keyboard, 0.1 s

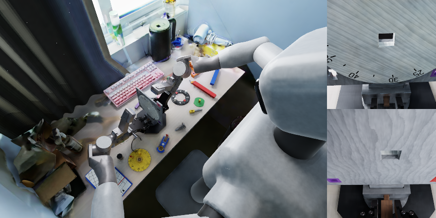R -38 758 436, -49 69 -52, -71 2 70, 24. L -81 762 394, 65 39 65, 71 0 -70, 26. Camera 798, 0 85 52, 100 0 0

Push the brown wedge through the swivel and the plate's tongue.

R> r3 x1 L> a2 s1
